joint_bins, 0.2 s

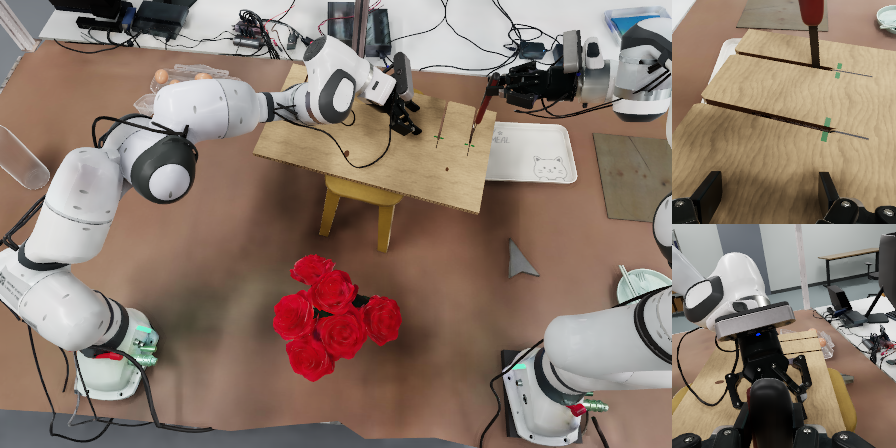R joints -4 2 0 -121 77 103 -114, 567 -320 408, 14 94 -30, 98 -18 -13, 31. L joints -31 52 -26 -68 -23 150 62, 575 -172 257, 7 -74 -67, -100 -9 0, 71. Camera -206 -18 1196, 44 3 -90, 9 -100 2

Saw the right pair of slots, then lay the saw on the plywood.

128 128 128 128 128 128 128 0 128 128 128 128 128 128 128 203
